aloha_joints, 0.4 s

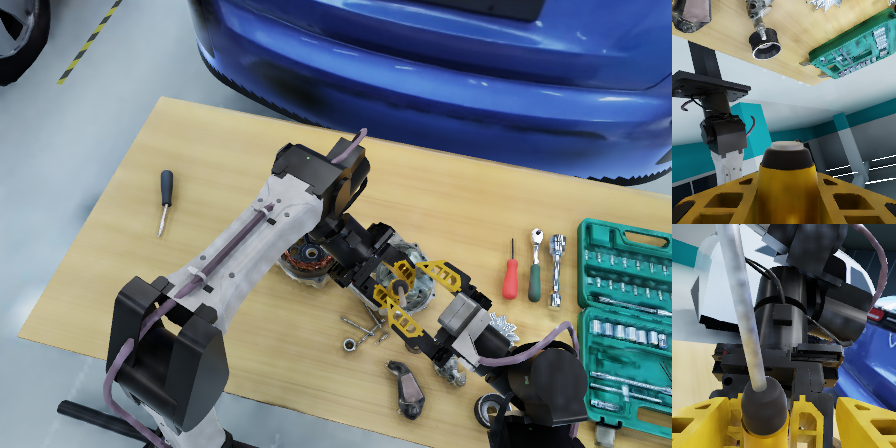R joints 23 67 24 52 -41 -14, 264 0 288, 42 90 13, 83 -44 34, 52. L joints -16 104 92 -80 55 -67, 281 9 227, -24 -78 -58, 84 -47 29, 22. Camera 47 37 824, 46 12 -88, 26 -97 0
[-0.280, 1.815, 1.597, -1.388, 0.961, -1.172, 0.23, 0.395, 1.163, 0.422, 0.907, -0.722, -0.241, 0.56]

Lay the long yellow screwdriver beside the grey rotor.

[-0.283, 1.810, 1.608, -1.383, 0.978, -1.160, 0.00, 0.397, 1.162, 0.418, 0.900, -0.718, -0.235, 0.56]
